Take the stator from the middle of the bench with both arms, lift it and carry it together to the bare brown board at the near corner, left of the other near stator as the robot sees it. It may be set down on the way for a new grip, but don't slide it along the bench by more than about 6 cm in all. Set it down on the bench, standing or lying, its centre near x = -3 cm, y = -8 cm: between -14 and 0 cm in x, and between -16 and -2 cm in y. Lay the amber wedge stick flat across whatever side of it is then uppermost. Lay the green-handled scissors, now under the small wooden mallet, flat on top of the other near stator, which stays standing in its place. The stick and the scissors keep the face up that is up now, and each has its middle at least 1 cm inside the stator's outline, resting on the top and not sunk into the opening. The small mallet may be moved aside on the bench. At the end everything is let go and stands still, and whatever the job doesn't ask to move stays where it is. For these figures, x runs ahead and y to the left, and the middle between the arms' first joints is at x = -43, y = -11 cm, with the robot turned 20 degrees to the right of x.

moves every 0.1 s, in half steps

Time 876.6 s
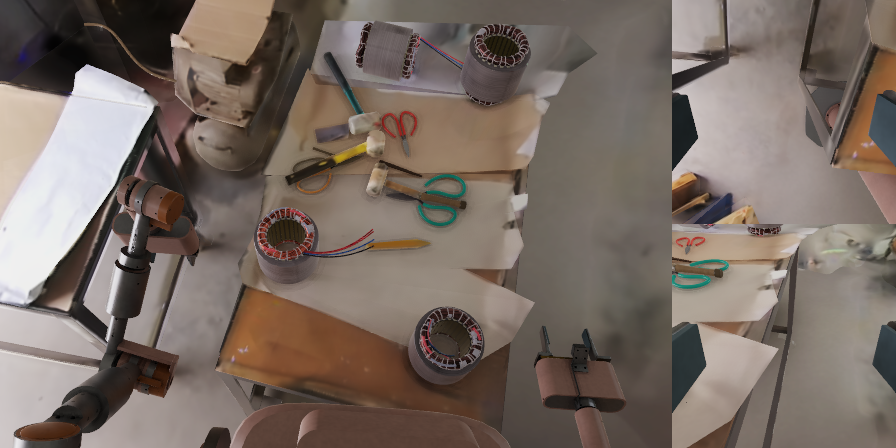C563 R624793338507537593600497494078e626765186 L420790373501600502600499493078e408771312

L503500504500502500500e500498502
R497508494 L514498514502510498500e506494509
R497508494 L528498524501522496500e509490517
R497506496 L542496534499530496500e514484524
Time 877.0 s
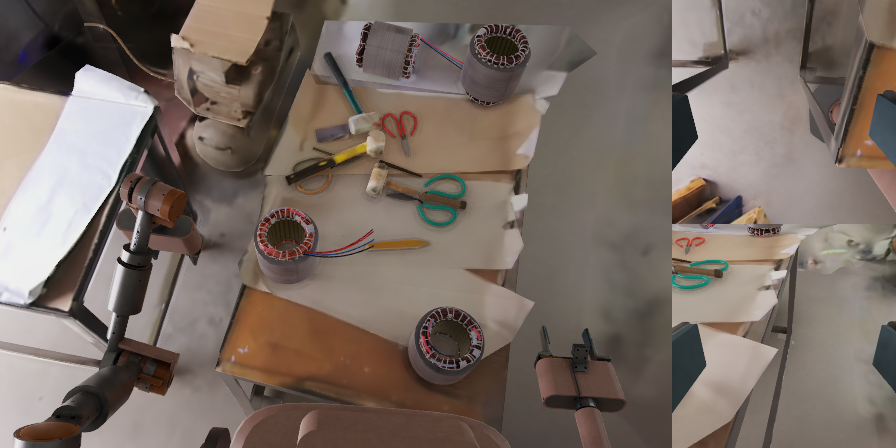C563 R624793338507537593600497494078e626766187 L423791375502600501598498483078e408770314

R498504498 L553496540501538494500e517478532
L564494546501546492500e520474535
L571492549501552492500e523468539
L577490550503556491500e527464542
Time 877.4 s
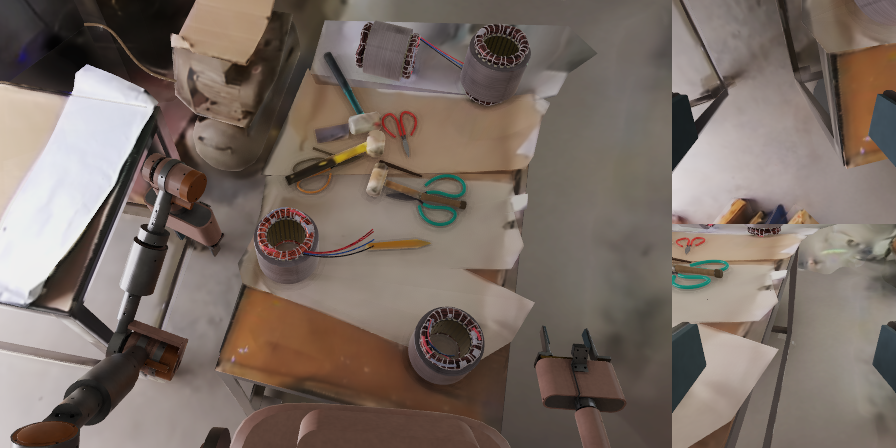C563 R624793338507537593600497494078e626766187 L435790384508600500586493449078e412764321

L583490549503558491500e527462542
L585490549503560491500e530458544
L587486546505562491500e530454544
L584484543507560491500e529454542
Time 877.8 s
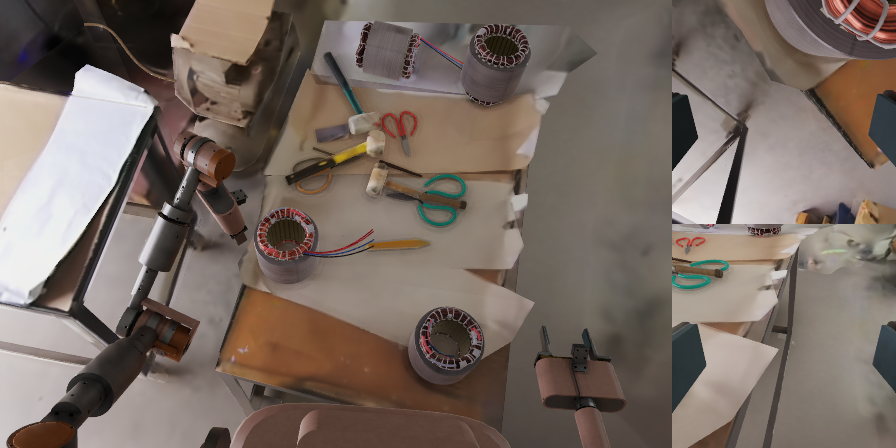C563 R624793338507537593600497494078e626766187 L452789393513599497554490416078e418757329

L581484539507558493500e529452540
L577484536505554493500e529450538
L570482531505552493500e528450534
L563484528505546493500e525454530
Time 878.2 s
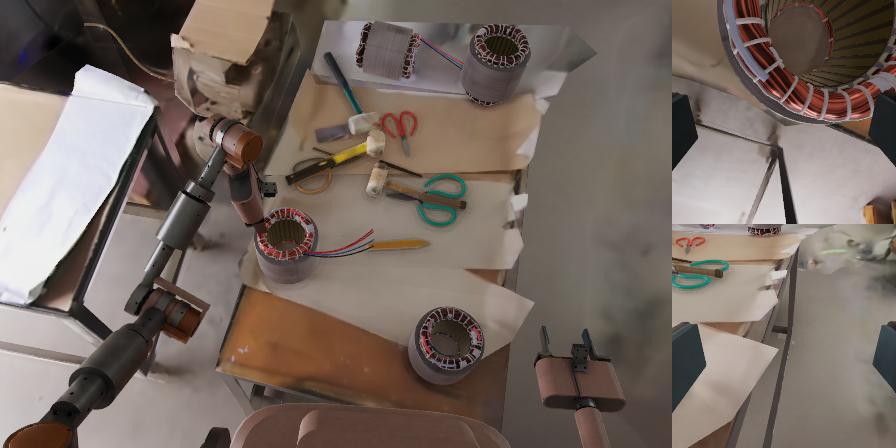C563 R624793338507537593600497494078e626766187 L466787399517598494516492402078e423748335

L555484523505540493500e522458525
L546486519505534495500e520464521
L537488516506528497500e517468517
L529488514504520497500e512474514
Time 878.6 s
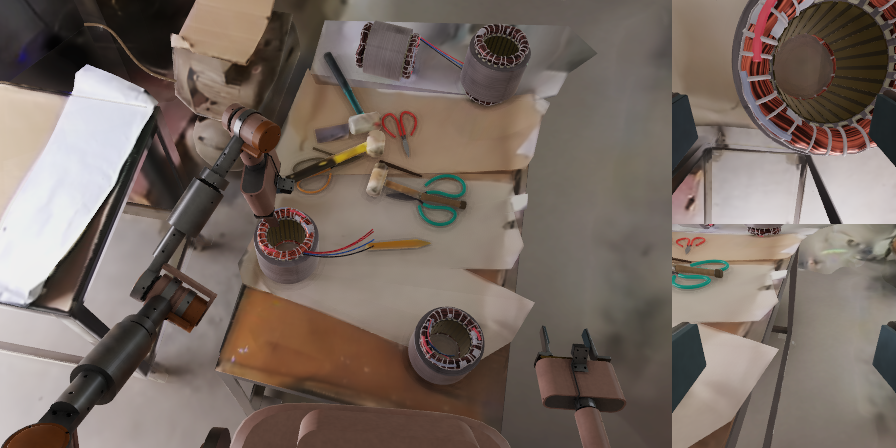C563 R624793338507537593600497494078e626766187 L475786403518598493492495400078e427742339

L518490509502512498500e508482509
L509494505e505492503
L505496503
L504496501
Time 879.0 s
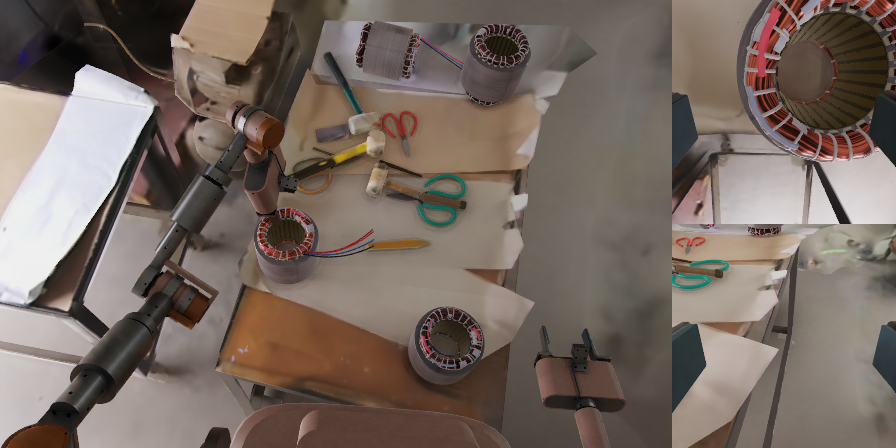C563 R624793338507537593600497494078e626766187 L476785403518598493489495401078e427740340

L502496502
L503494504
L502496502
hold
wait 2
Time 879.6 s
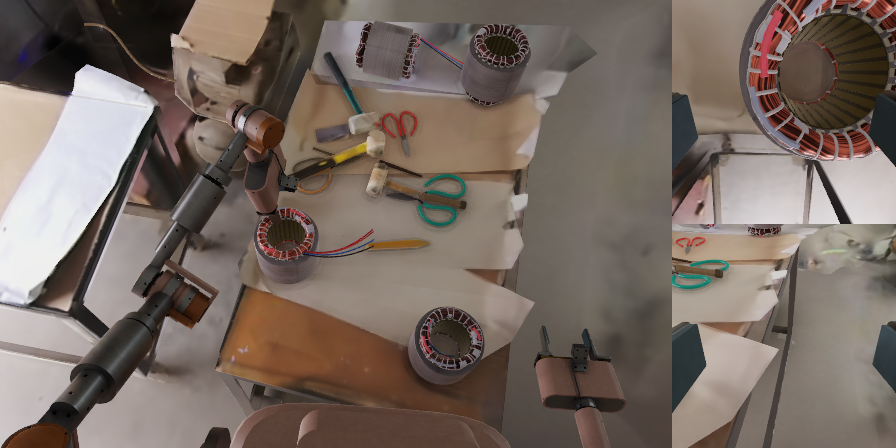C563 R624793338507537593600497494078e627766187 L476785403518598493489495401078e428740340

R473490509498492498484
R446478517496484499484
R433472521496480499493
R456480513498486498500
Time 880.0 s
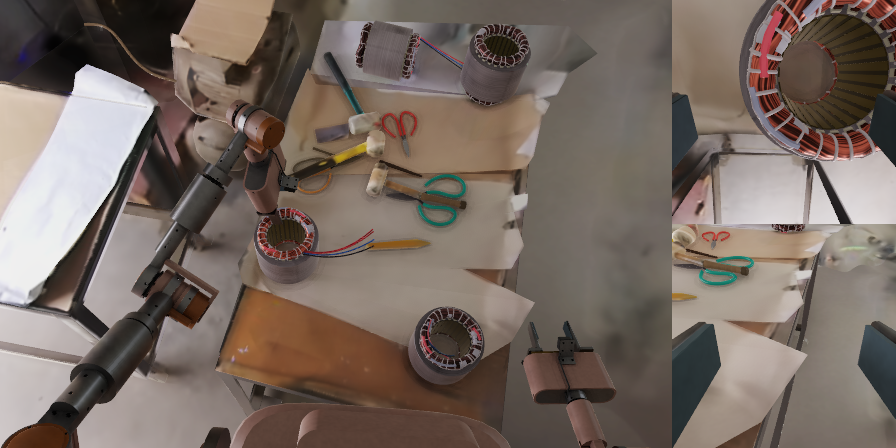C563 R614790341498540592600496504064e630768192 L476785403518598493489495401078e428740340

R456482513498488498500
R442480518496484499500e505526540
R431472524496480499500
R456480515498488500500
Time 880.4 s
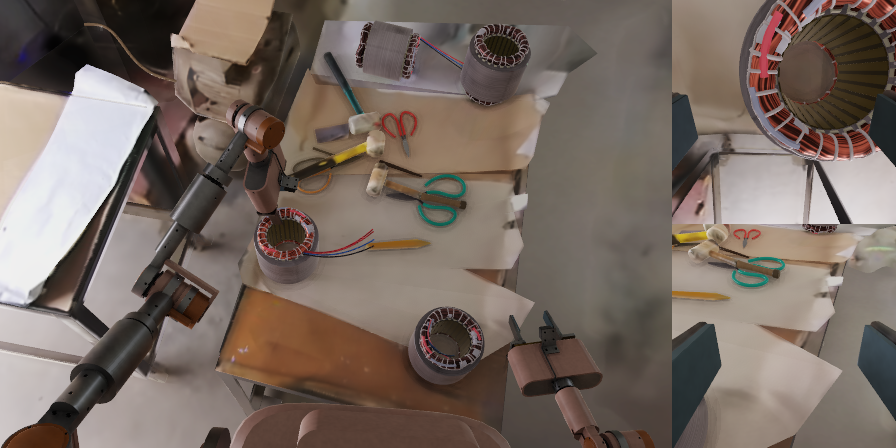C563 R603786344489543590599495515064e632773200 L476785403518598493489495401078e428740340

R456480515498488498500
R442482518496482499500
R431476522496480499500
R454482516498488498500e485524543
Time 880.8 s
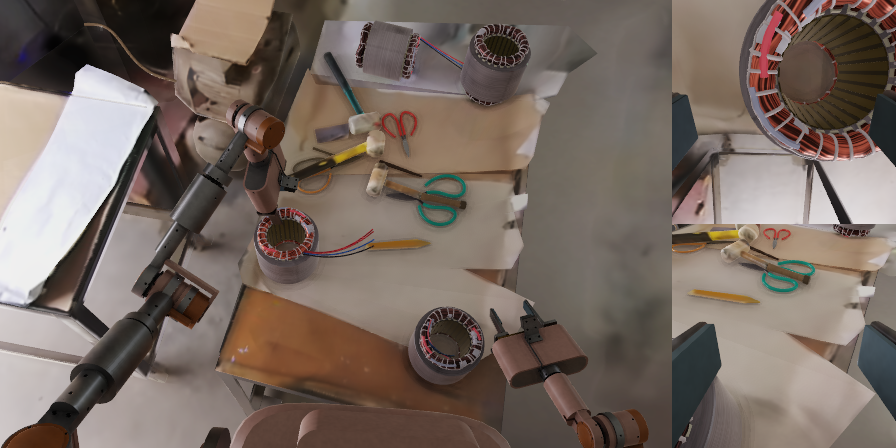C563 R593783347479546587596494526064e633778210 L476785403518598493489495401078e428740340

R454482516500488498500e479524544
R440482518496484501500
R431478522496480501500
R454482516498486498500
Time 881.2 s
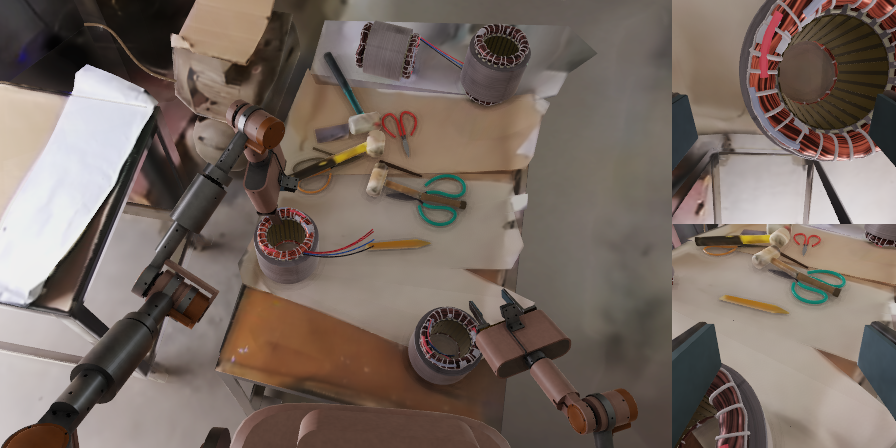C563 R581779350470548583593495537064e630783222 L476785403518598493489495401078e428740340

R454486516498488498500
R440484518496484499500e469520568
R429480522496480499500
R452486516498488500500
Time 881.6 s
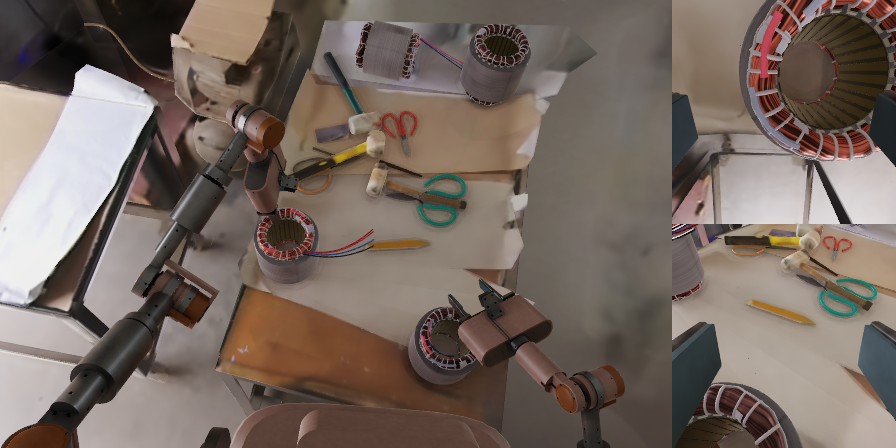C563 R570776354462550578588494547064e626787235 L476785403518598493489495401078e428740340

R454488516498488500500
R440490518496482499500
R429484522496480499500
R452490516498488498500
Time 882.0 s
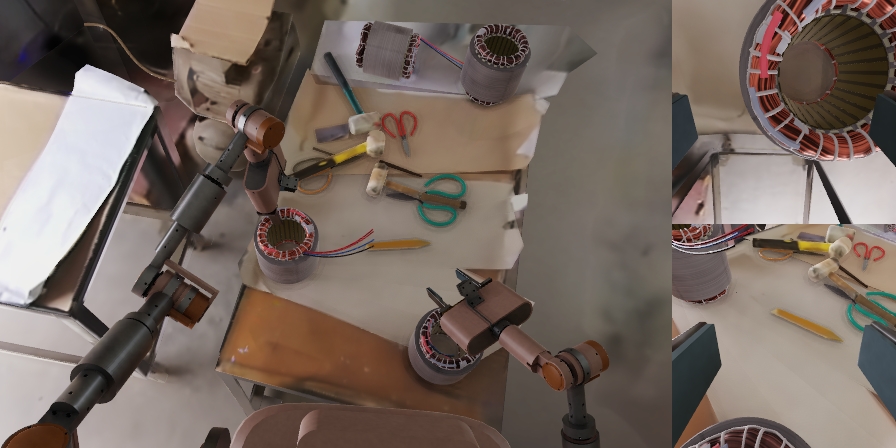C563 R559774357455553572583495556064e622788248 L476785403518598493489495401078e428740340

R452490516498488498500
R440492518496482499500
R429488522496480499500
R452492514496488499500e467496546
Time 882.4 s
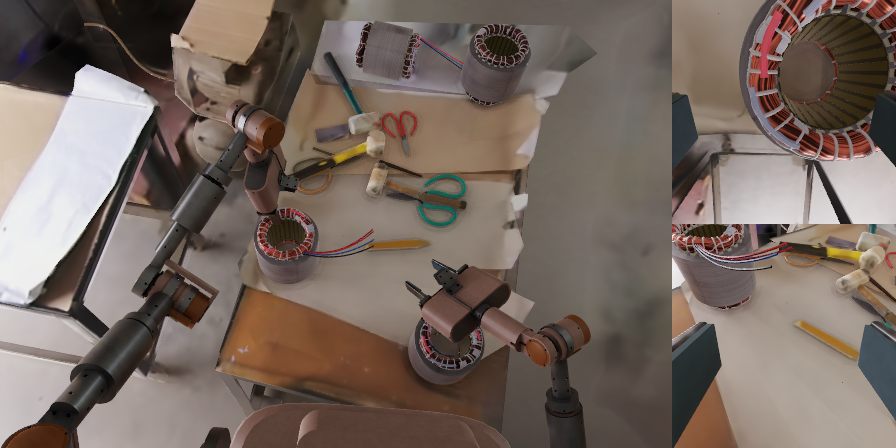C563 R547773360448556565576496565064e616787260 L476785403518598493489495401078e428740340

R452492514496488499500e467494544
R438494516496484499500
R429494522496480499500
R452496514498486500500
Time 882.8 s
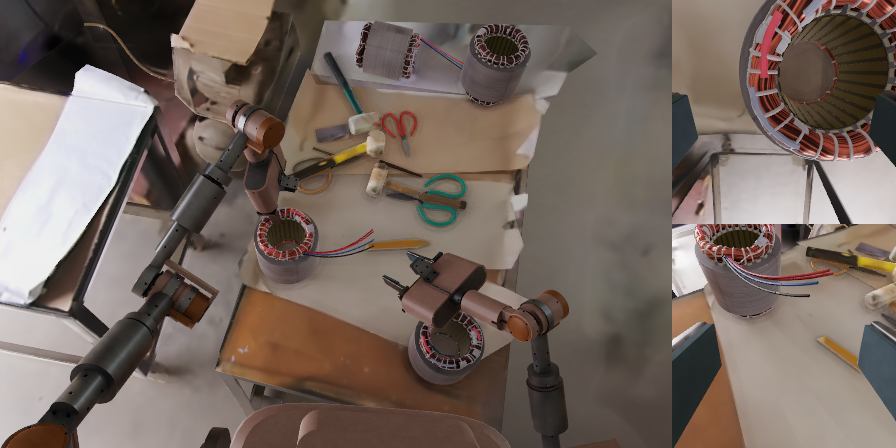C563 R536772364442558557568497573064e610785271 L476785403518598493489495401078e428740340

R452496514496488501500
R440500518496484499500
R429498522496480499500
R452500514496486499500e494482548
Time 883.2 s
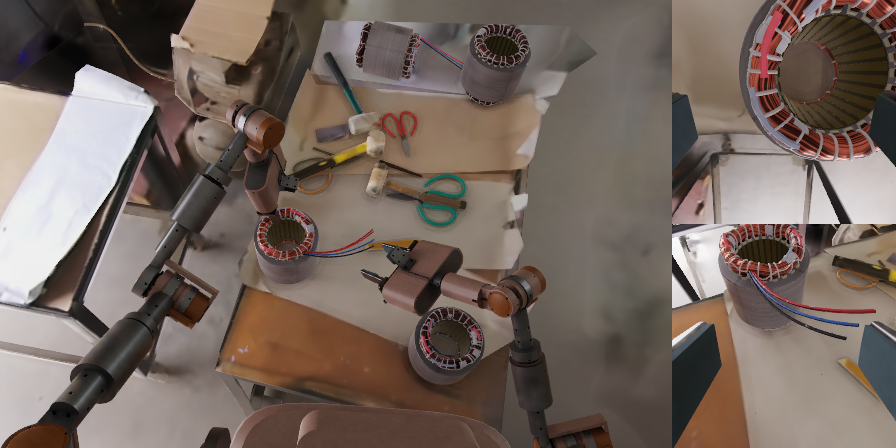C563 R524773367436560548560499580064e605782280 L476785403518598493489495401078e428740340

R452500514496488499500e498480549
R440506518495484497500
R433508521495480497500
R454502514498488498500
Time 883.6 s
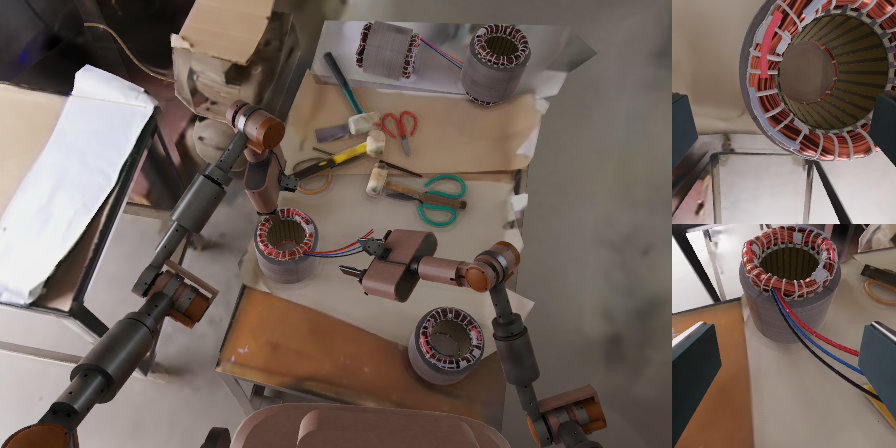C563 R513774370433563539550500586064e602778290 L476785403518598493489495401078e428740340

R454504514496488501500
R440510516496482499500e493468554
R428512520494482499500e490460564
R454508516498488498500
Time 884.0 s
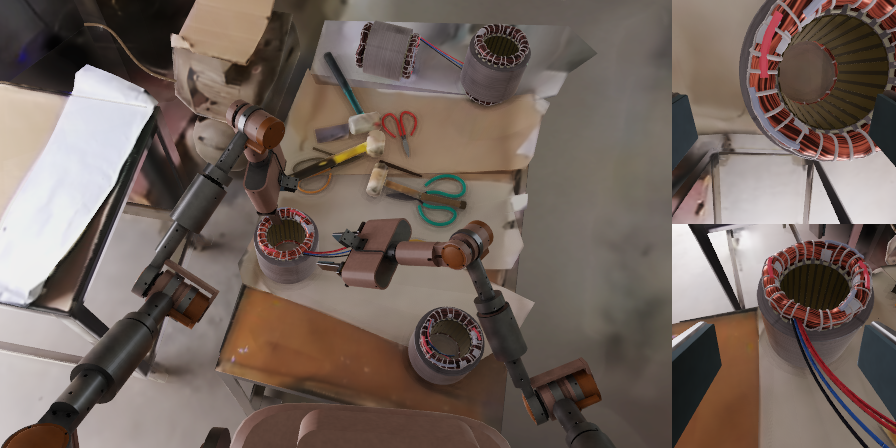C563 R501776373429564529541503591064e599772299 L476785403518598493489495401078e428740340

R454508514498488498500
R442512516496484499500
R434514517493482497500e474454553
R454510514496488499500e491460546
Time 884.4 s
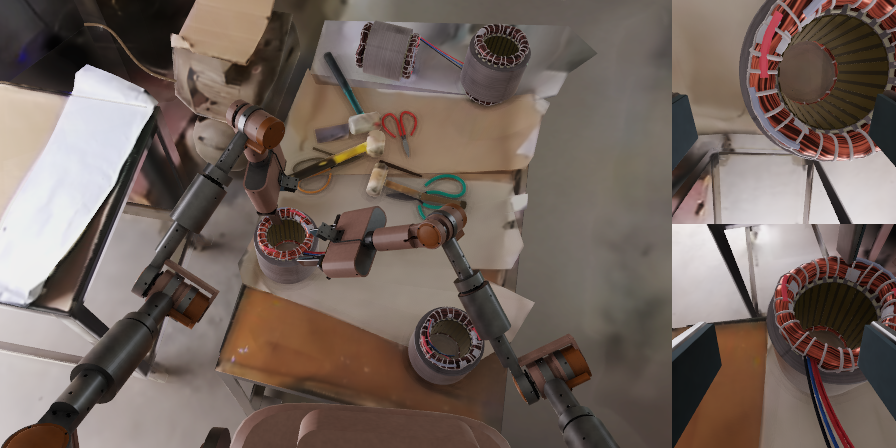C563 R490778376427566520531505595064e594765306 L476785403518598493489495401078e428740340

R464508514498490498500
R465510510498490498500
R467510508496490499500
R471504509498492500500e488472524
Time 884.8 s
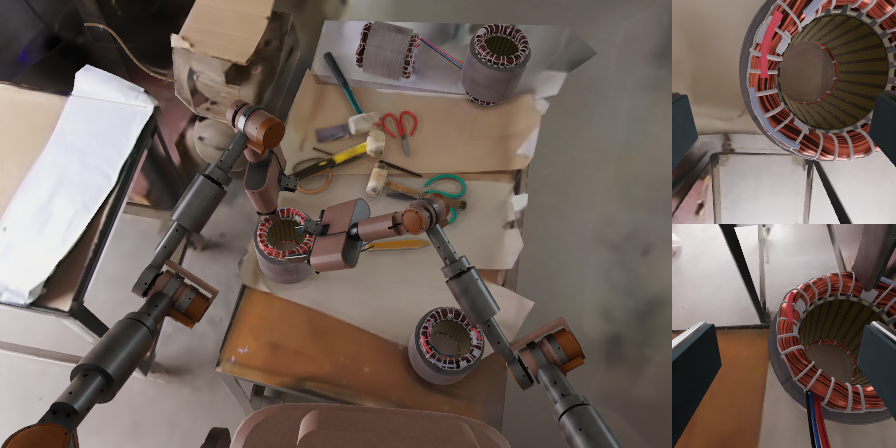C563 R484780378426566514524507597064e590760311 L476785403518598493489495401078e428740340

R477504506498494500500e496476523
R485504505
R487504504500496498500
R487502504
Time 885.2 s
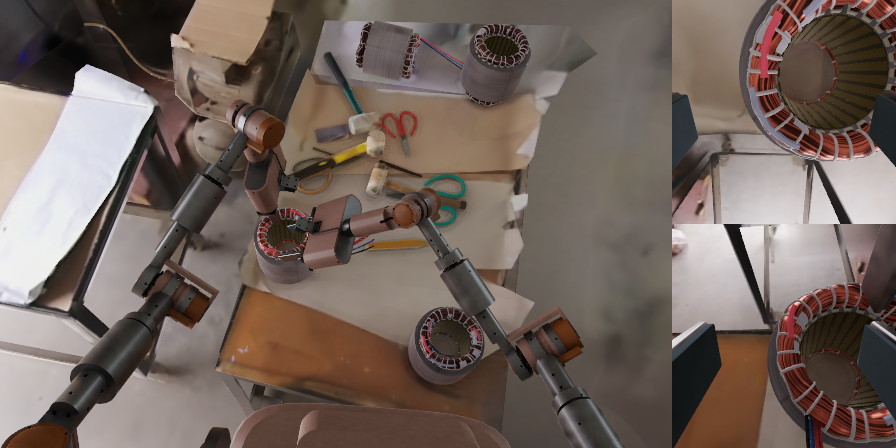C563 R480781379426567511521507598064e589756314 L476785403518598493489495401078e428740340

R487502504498496500500
R487504504
R490502504498498500500
R494500501e504488510
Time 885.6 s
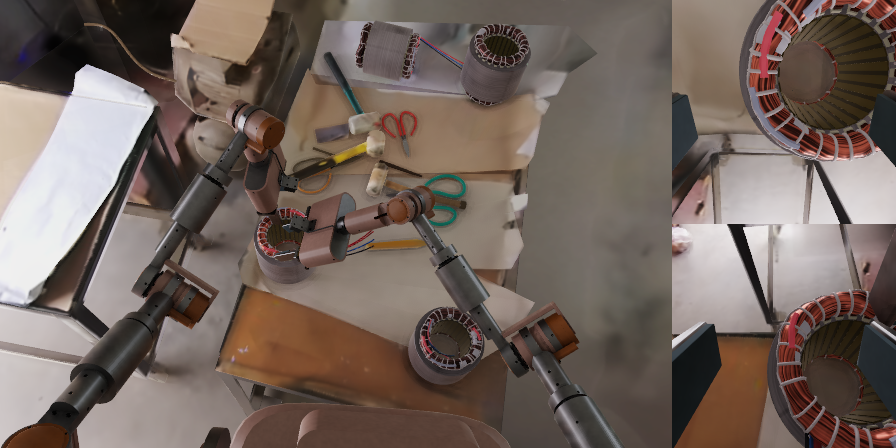C563 R478781380426567508518508598064e587754315 L476785403518598493489495401078e428740340

Re506492509
hold
hold
hold
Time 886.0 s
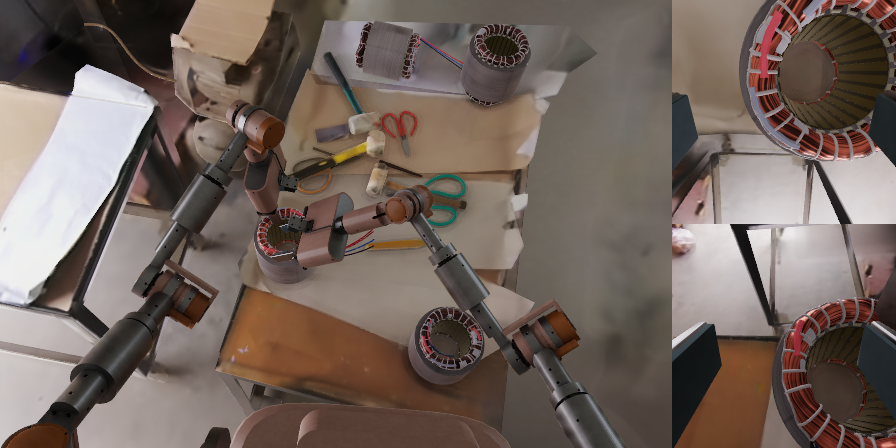C563 R477781379426566508517508598064e587753316 L476785403518598493489495401078e428740340

hold
hold
R496510501 L505512503500500500483
R494522501 L509522507500498500483
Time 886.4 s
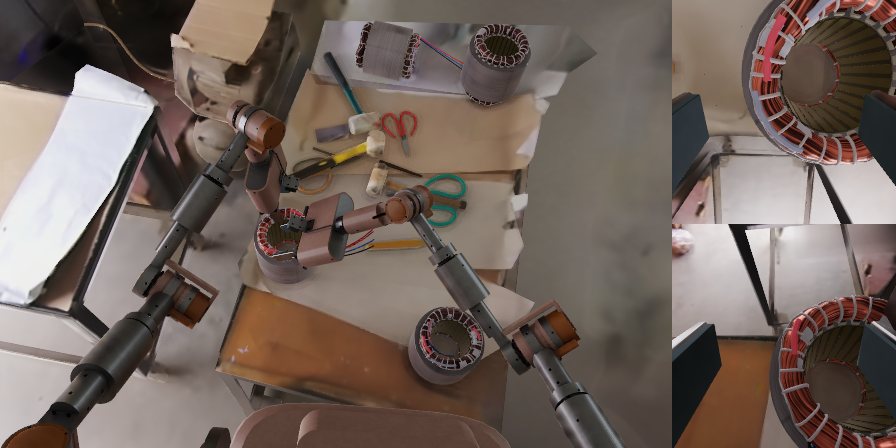C563 R477782380426566508518508598064e587754316 L477786404519598493489495401066e428740340

R492528499 L511526506500498500494
R490526500 L511526504e487494506
R490526500 L511526504e483490509
R490526500 L505528507
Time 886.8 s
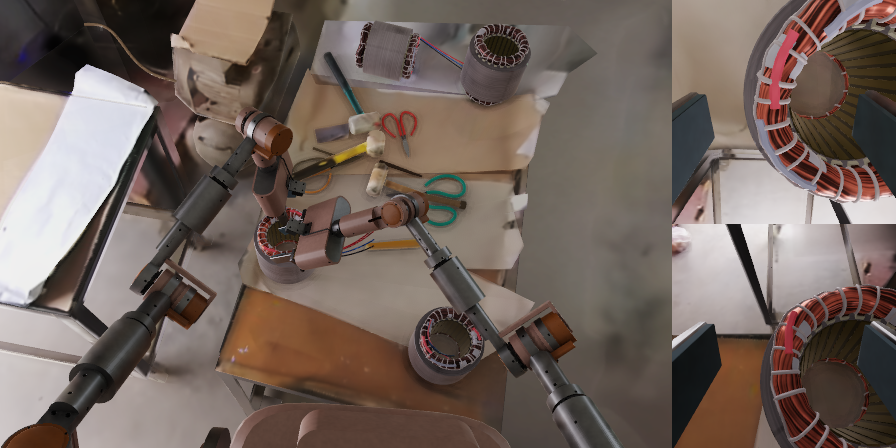C563 R476787381426567509518508598064e585754315 L480791405519598493489495401063e427739341

R490526500 L507526507
R492524499 L509522505
R494514499e503494506 L507512503e489490508
R498514498e505496507 L502512502e483490507
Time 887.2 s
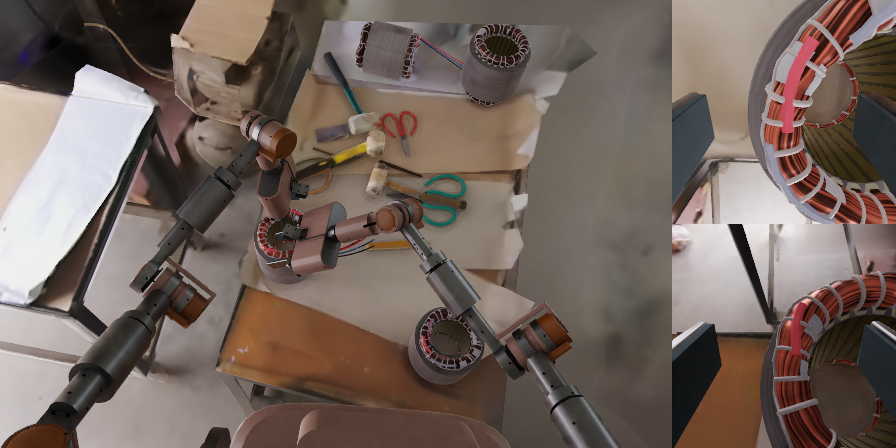C563 R474792379426567508518508598064e585755314 L482795406519598493489495401063e427738341

R500518500 L498516502
R500518500 L498518500
R498516500 L500516500
R498514500 L500514500
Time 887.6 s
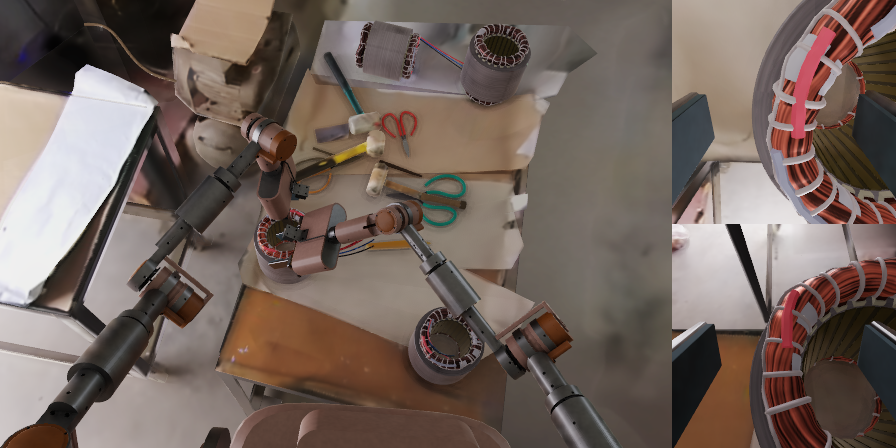C563 R474794381426567509518507598064e585755314 L482797406519598494489496401063e426738342

R500514500 L500514500e487494504
R500512498 L502514500e485490507
R498510498 L498514500
R498510500 L498508502
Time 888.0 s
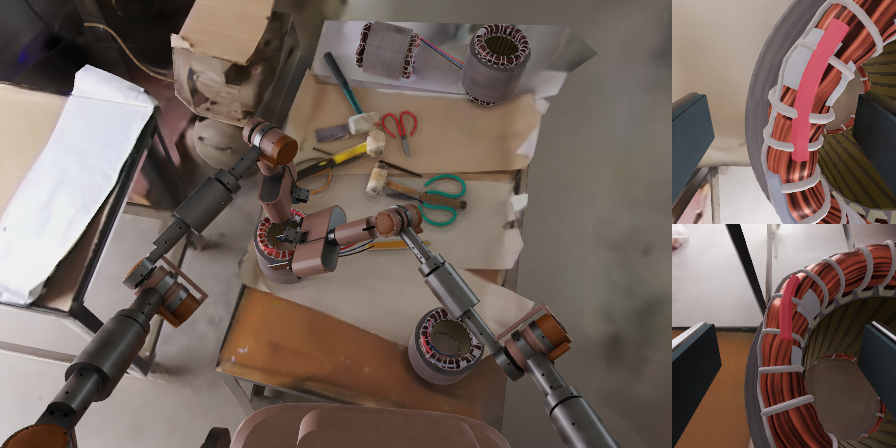C563 R474797381426567509518508598064e584755314 L482801406519598493489495401063e424738342

R498510500 L498508500
R500508500 L500508500
R500506498e505496507 L500508500
R500506498e505494507 L500508500e489490506
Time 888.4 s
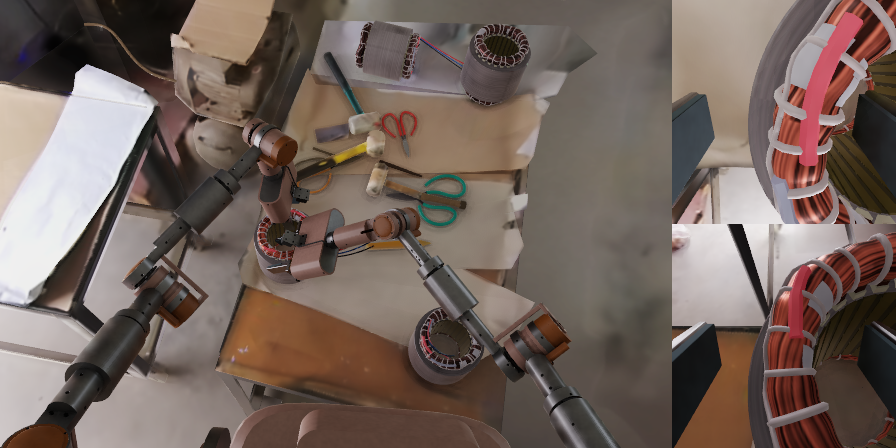C563 R473799379426567508518508598064e584755314 L482802406519598493489496401063e424737342

R500510498 L500506500e487488506
R500506502 L496506501
R500506500 L498504502
R500504500500500498500 L500506500
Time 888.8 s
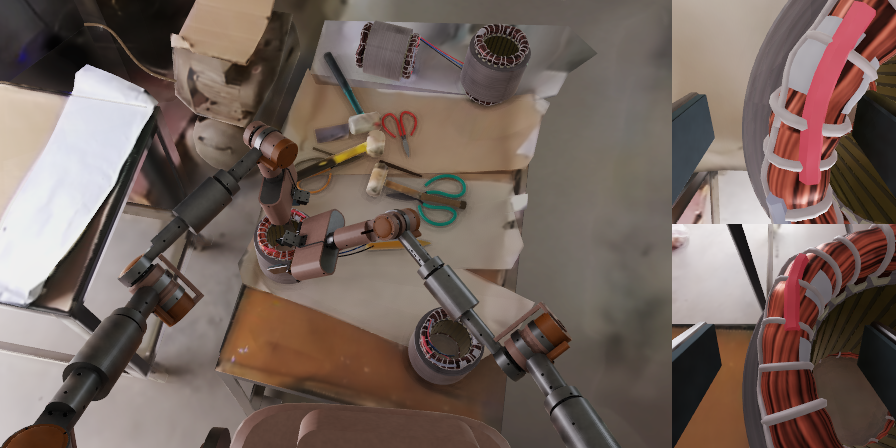C563 R474800380426567508518508598064e585755314 L482803406519598493489495401063e423737343

R498504500 L500504500
R498506500 L500504500
R500504500 L500506500e491490506
R500504500 L500506500e491490506
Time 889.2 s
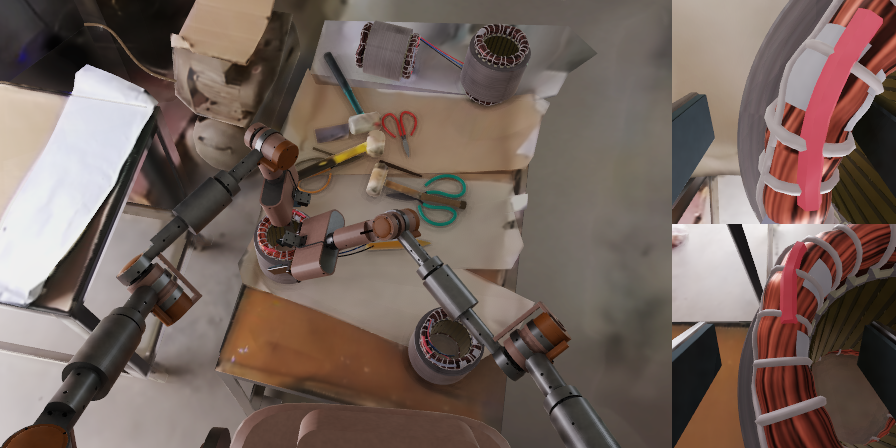C563 R474801380427567508518508598064e584755314 L482804406519598493489495401063e422736343

R500506500 L498504502
R500506500 L498504502
R500504500 L500504500
hold
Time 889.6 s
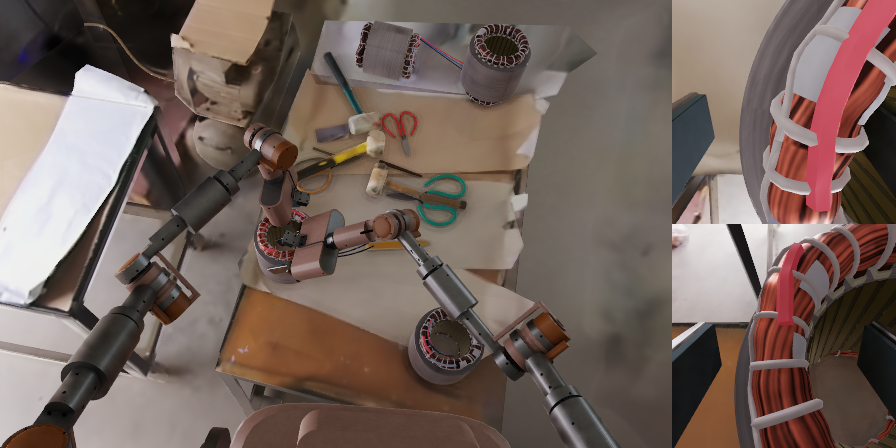C563 R473801380426567508518508598064e584755314 L482805406519598493489495401063e422736343

hold
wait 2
R500500500500500500460 L500500500500500500460
R500500500500500500460 L498500500500500500460
R498500498500500500460 L500500500500500500460
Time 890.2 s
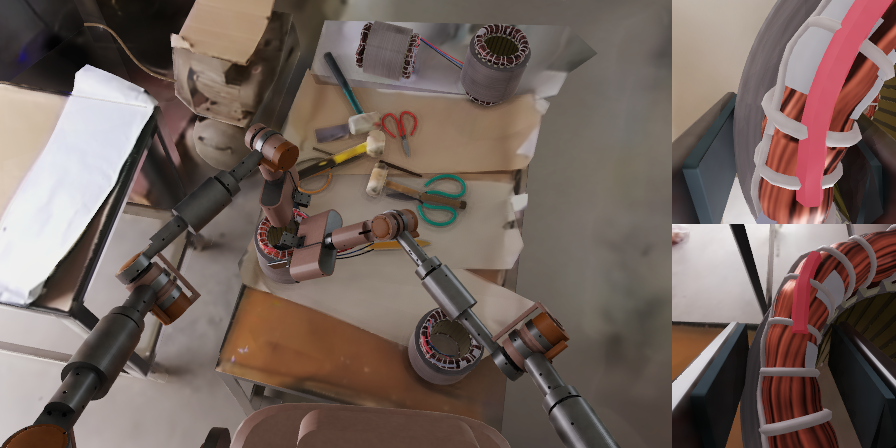C563 R472800380426567508516506599036e584755314 L483805406519598493486496401032e422736343

R500502500498502500465 L500500502500496500468
R500500500498502500465 L498500502500496500468
R500500500498502500465 L498502500500496500468
hold
hold
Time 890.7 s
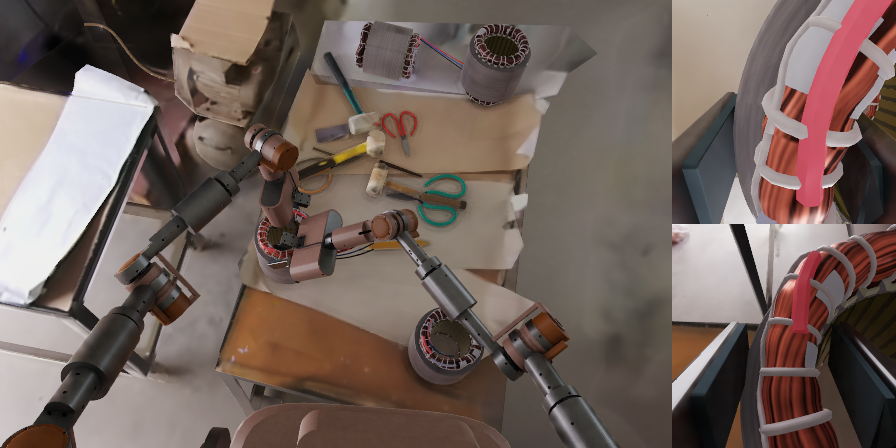C563 R472800380426567508516506599036e584755314 L483805406519598493486496401033e422736343

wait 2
R498492500 L504494501
R494482501500500502490 L507488505
R492478501 L507488505
R492480501 L509486505502498500490
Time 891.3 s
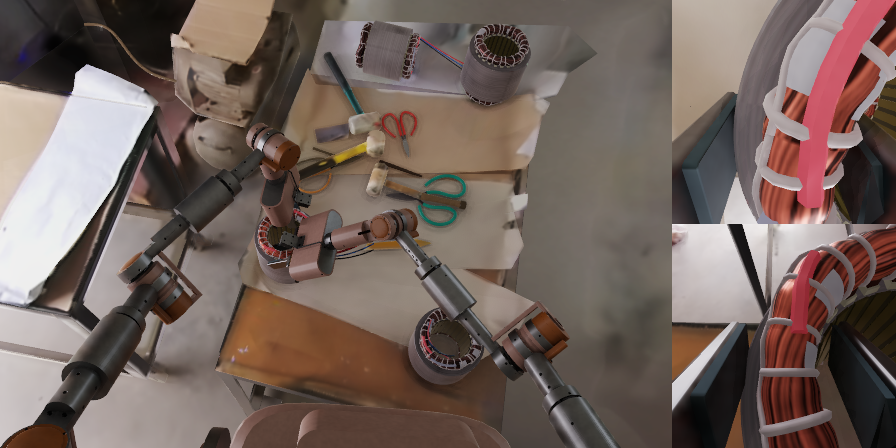C563 R473800380427568508517507598036e584755314 L483805406518598493486495401033e423735343

R492480499503500504490 L509486505
R492476501 L509484505
R490476502 L509484505e493486507
R490478502 L507484505501498496490e491486508
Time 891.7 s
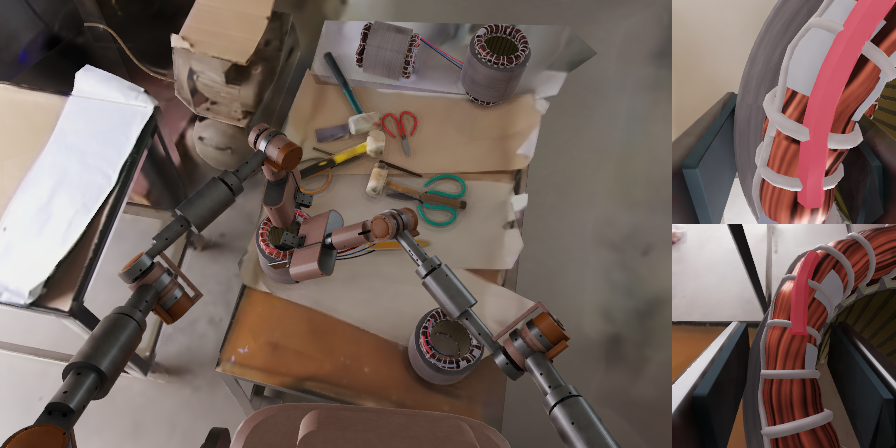C563 R473800380428568508518508598035e584755314 L483805405518598493486495401033e423735343

R500500500500500500490 L500500500500500500490
R500500500 L500500500500500500490
R498500502 L501492504
hold
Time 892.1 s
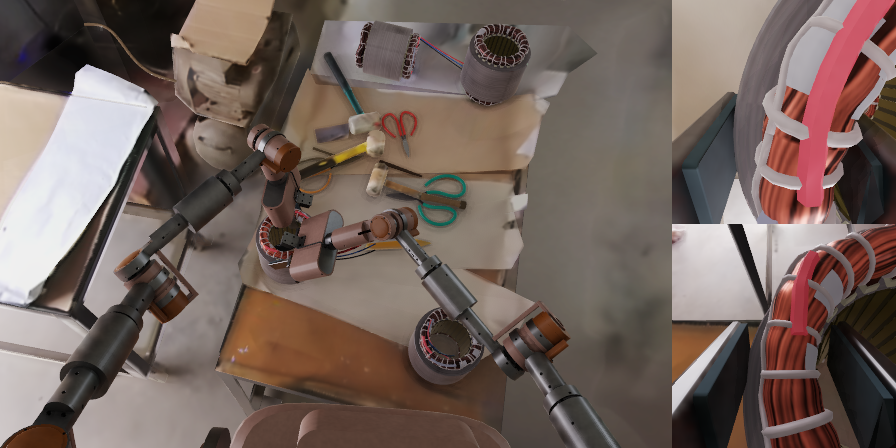C563 R473800380428569508519508598035e584755314 L483805405519598493486496401033e421734344

R498496500 L496506499
R496492503 L496506499
R496492503502498502522 L498502498500500500524
R494492503502498502522 L500500500500500500524
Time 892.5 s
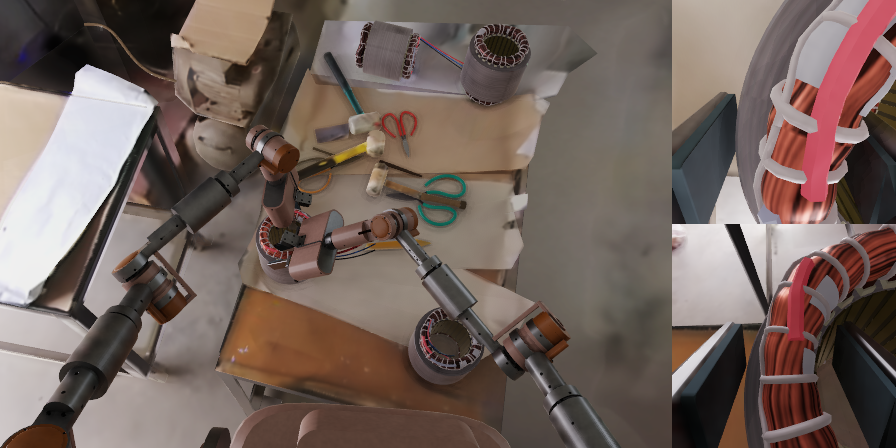C563 R473800380427568509521510597048e584755314 L483805406519598494492496400047e421735344

R496492503504496501516 L498500500502508500516
L502500498502510500500
L502500498500510498500
L502500498500506498500
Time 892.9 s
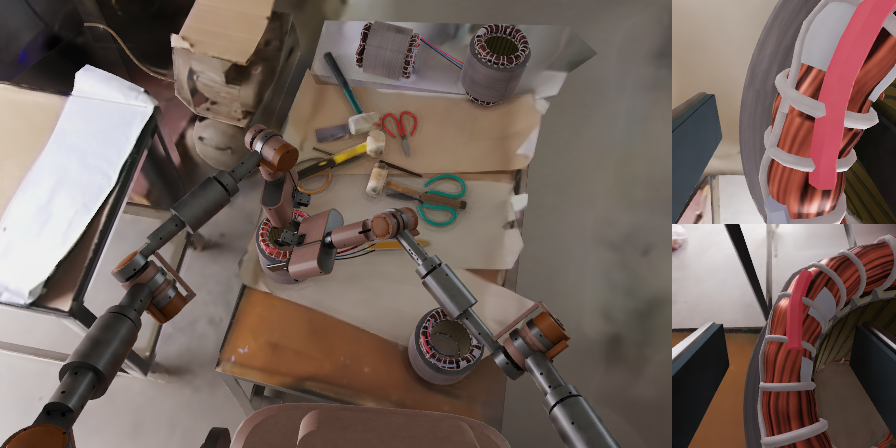C563 R473799380426567509520509598056e584755314 L482805406519598494489496401056e420735344

hold
hold
hold
hold
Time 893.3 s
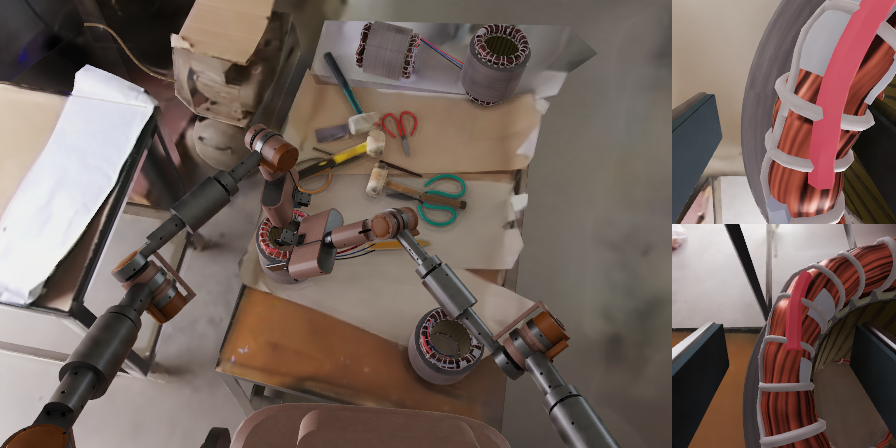C563 R473799380426567509520509598056e584755314 L483805406519598494488497401056e420735344

R500500500502500500494 L500500500500500500494
R500502500500500500494 L500500500500500500494
hold
hold
